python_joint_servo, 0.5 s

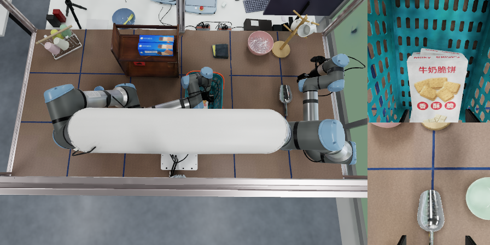R joints 96 -95 96 -95 141 -8, 445 -833 237, 2 13 -99, 0 -99 -13, 87. L joints -24 -164 -59 -83 -127 -69, 317 -160 108, -38 1 -93, -2 -100 0, 87. Camera -152 -17 1611, 22 -1 -98, 0 -100 1
right.servo_j([1.676, -1.663, 1.676, -1.652, 2.463, -0.132])
right.gripper.move(0.087)
left.servo_j([-0.414, -2.859, -1.029, -1.450, -2.214, -1.199])
left.gripper.move(0.087)

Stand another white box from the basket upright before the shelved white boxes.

left.servo_j([-0.408, -2.851, -0.997, -1.504, -2.214, -1.218])
left.gripper.move(0.088)
